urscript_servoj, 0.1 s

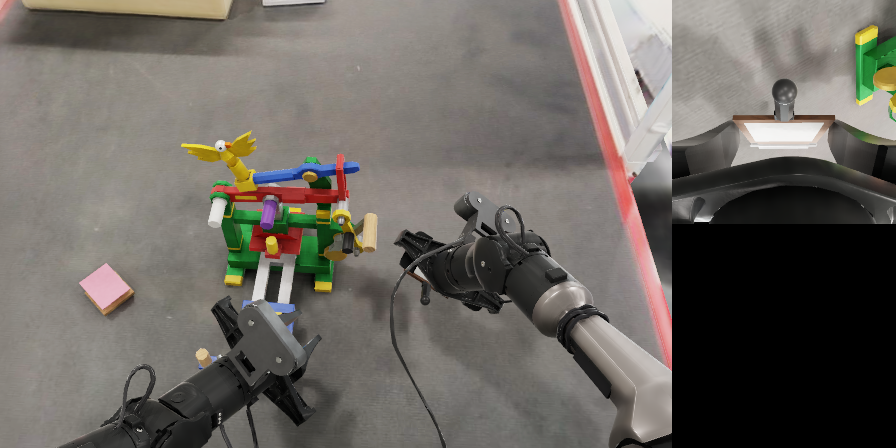R joints 17 104 -70 9 36 38, 405 -158 98, 36 25 -90, 37 85 39, 75. L joints -46 84 -38 -24 -13 38, 291 22 159, 68 -56 -47, 72 63 29, 32. Camera 22 -23 795, 56 0 -83, 1 -100 0
servoj([0.2951, 1.8131, -1.2146, 0.1597, 0.6257, 0.6552]) # right
rq_move(31) # right
servoj([-0.8109, 1.4696, -0.6604, -0.4176, -0.2209, 0.6615]) # left
rq_move(159) # left

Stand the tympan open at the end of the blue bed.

servoj([0.3316, 1.7757, -1.1501, 0.2252, 0.7371, 0.7684]) # right
rq_move(153) # right
servoj([-0.9325, 1.5210, -0.6322, -0.4907, -0.4162, 0.7716]) # left
rq_move(173) # left
